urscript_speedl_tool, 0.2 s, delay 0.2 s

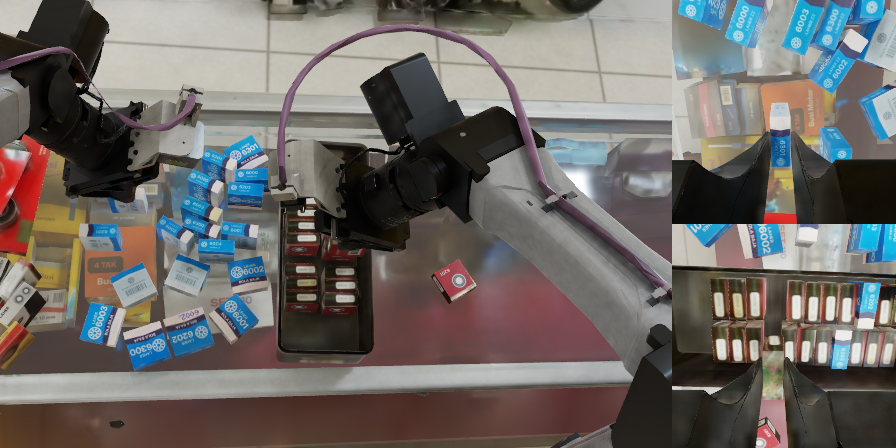R 107 752 288, -53 85 -2, -2 1 100, 15. L -129 794 351, 54 84 -2, 2 -3 -100, 14. Camera 853, 12 92 37, 99 -13 0

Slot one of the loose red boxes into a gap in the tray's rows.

speedl(in_tool([0.000, 0.000, 0.000, 0.00, 0.00, 0.00]), a=5) # right
rq_move(255) # right
speedl(in_tool([0.002, -0.006, 0.001, 0.01, 0.03, 0.01]), a=5) # left
rq_move(166) # left
